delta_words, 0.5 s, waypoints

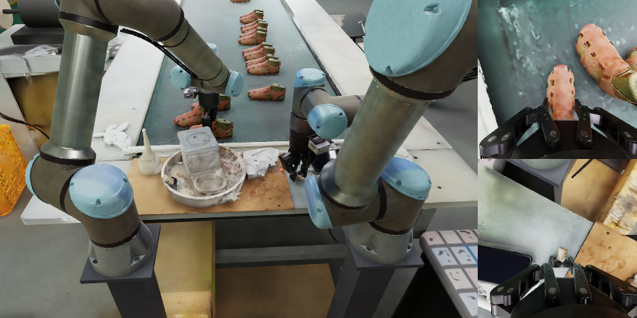R 176 667 780, 0 100 0, -87 0 -49, 37. L -108 710 1088, 0 100 0, 17 0 99, 59. Camera 690, 0 62 79, 100 0 0

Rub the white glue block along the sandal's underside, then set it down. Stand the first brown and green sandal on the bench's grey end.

R left 1 up 28 away 3 tipaway 0 close 36 L up 36 away 4 tipaway 0 close 40
